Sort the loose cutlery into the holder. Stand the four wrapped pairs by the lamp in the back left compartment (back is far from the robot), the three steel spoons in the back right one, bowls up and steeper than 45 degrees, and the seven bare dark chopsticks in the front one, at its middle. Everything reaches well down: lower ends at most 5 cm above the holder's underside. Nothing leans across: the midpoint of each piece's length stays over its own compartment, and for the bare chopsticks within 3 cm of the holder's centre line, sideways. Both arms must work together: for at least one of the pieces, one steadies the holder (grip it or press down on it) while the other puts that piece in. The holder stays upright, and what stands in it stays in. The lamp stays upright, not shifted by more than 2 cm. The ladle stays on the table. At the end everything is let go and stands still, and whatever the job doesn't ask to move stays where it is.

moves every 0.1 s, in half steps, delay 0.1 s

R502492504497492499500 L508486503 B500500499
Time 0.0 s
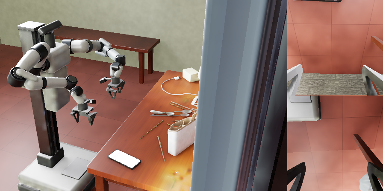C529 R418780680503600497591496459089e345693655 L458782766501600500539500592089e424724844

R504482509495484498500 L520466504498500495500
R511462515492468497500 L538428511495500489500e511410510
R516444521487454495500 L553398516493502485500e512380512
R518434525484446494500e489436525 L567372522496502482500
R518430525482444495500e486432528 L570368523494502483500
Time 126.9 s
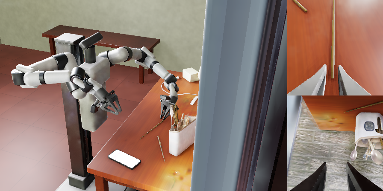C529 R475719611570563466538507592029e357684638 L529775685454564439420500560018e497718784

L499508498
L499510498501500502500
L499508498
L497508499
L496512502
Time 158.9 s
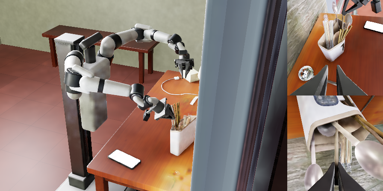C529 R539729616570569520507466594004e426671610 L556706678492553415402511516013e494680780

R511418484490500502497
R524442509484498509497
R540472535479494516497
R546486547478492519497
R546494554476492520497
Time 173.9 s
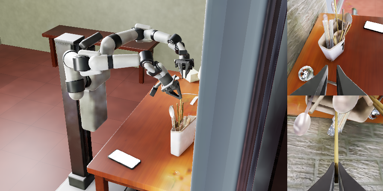C529 R547707622560579486523500597005e435660621 L556706677492553415402511516013e494680780

R508568507501498508496
R507558506e518526485
R505548502502498504496e513524485
R502526504
R501504502
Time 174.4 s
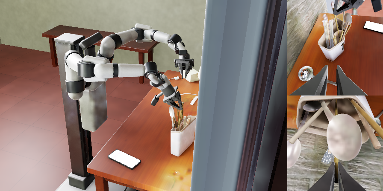C529 R548723624555582489521499598005e439665619 L555706677492553415402511516013e494680780

R500496500
R501494502
R500496500
R500496500
R500496500
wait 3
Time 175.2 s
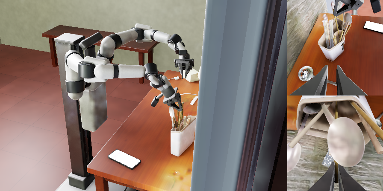C529 R548723623555583489521499598005e440666619 L555706677492553415402511516013e494680780

hold
R502498505
R505498511
R504500509
R505500506
R503500503500502500514
R502502504500502500510
R501502502500502500507
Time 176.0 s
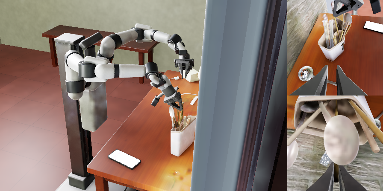C529 R549723624556582488521500598011e440666619 L555706677492553415402511516013e494680780

hold
hold
hold
R498482501
R496464502
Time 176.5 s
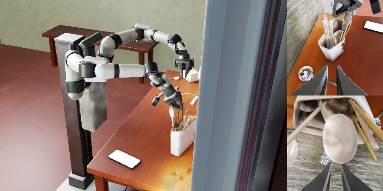C529 R549722625556582488521499598014e439666619 L555706677492553415402511516013e494680780

R476456485516498491500
R459456468531498482500
R440474439541502475505
R437490432548504470505
R438530440540502478500
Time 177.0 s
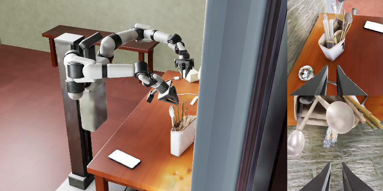C529 R542712621568573508517474595017e427665614 L556706678492553415402511516013e493680781

R446560443532502483500
R466566469516500493500
R483558486
R496526502
R497504503
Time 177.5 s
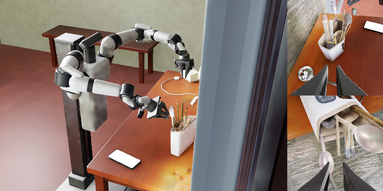C529 R533724610575564518516456588018e416671609 L555706677492553416402511516013e494680780

R497502503
hold
hold
hold
hold
hold
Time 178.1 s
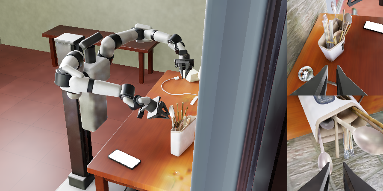C529 R533724611575563519515455588018e416671609 L555706677492553416402511516013e494680780

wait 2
R506506504
R512514508
R520528511498500501500
R527538516496500502500
R524538513
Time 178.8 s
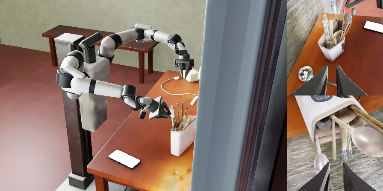C529 R536726613576562519514456589018e418672608 L555706677492553416402511516013e494680780

R518530510497500503500
R509516500497500503482
R504508494498502501482
R500506491498502501495
R498506496
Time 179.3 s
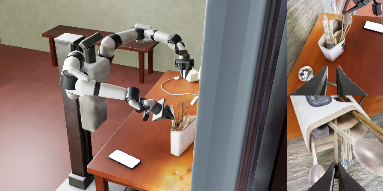C529 R539730615576563519513457589005e422674608 L555706677492553416402511516013e494680780

R498506496
R498506496
R498506496
R498504496
hold
hold
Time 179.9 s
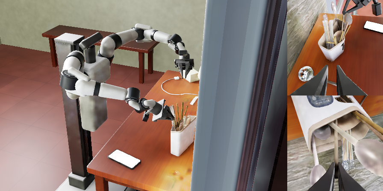C529 R539730615575563518514458589005e422674608 L555706677492553416402511516013e494680780

R501488497498502501496
R502476499495500502496
R506460504490500507496
R512446508486502508496
R521446517483504510496
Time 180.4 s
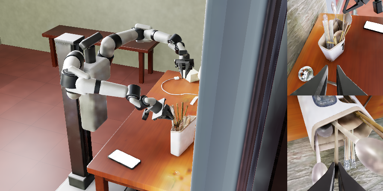C529 R538728614572568514517463591005e423672609 L555706677492553415402511516013e494680780

R522458525482504515496
R521470532482506515496
R521472532482508513496
R515480533483510510496
R512484532484514507496
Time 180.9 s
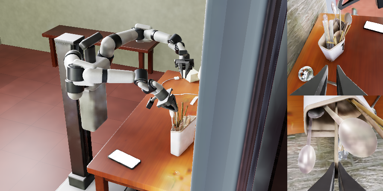C529 R543721619563577497528481594005e429667614 L555706677492553416402511516013e494680780

R510488533483516506496
R511492539483514506496
R508492542483512501496
R502494539484514498496
R491498535484512494496
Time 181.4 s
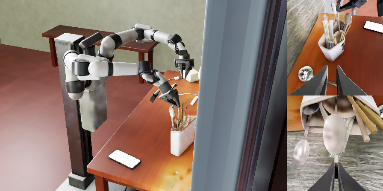C529 R545719625557578476543497590005e433663618 L555706677492553416402511516013e494680780

R485500531486510489496
R480502529485508487496
R479500521484510485496
R484498518488508488496
R489498518491506489496
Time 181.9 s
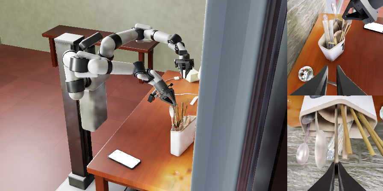C529 R541721632561569461552503586005e431660620 L555706677492553416402511516013e494680780

R495496509495504494496
R497496508
R500494504
R499494503
R499494503
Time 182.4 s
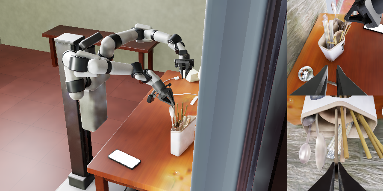C529 R540722633562566457554504584005e430660621 L555706677492553416402511516013e494680780

R501494502
R501496502
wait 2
R499498503500498500514
R499500503500498500508
R499500503500498500506
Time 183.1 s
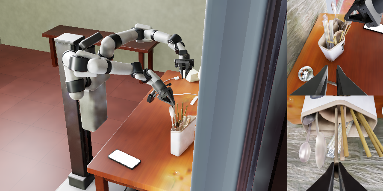C529 R540721633562566457554504584010e430660621 L555706677492553416402511516013e494680780

hold
hold
hold
R499486503
R495470504
R530468528496512491500
